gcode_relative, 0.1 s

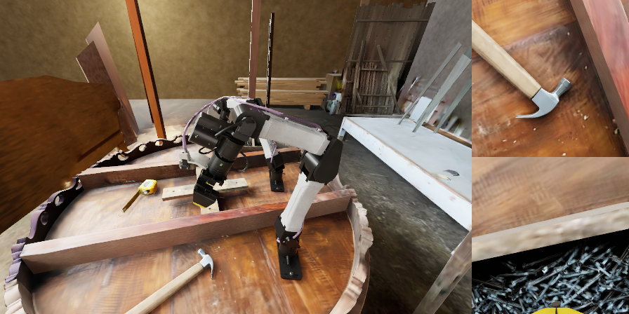R 372 -537 137, 32 -7 -95, -18 -98 1, 1. L 277 270 305, 48 0 -88, -1 -100 -1, 94. Camera 149 713 663, 7 -87 -48, -100 -8 0

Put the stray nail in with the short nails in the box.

T1 G91 G1 X-0.7 Y-0.7 Z-0.3 A0.0 B0.0 C0.0 S0.0
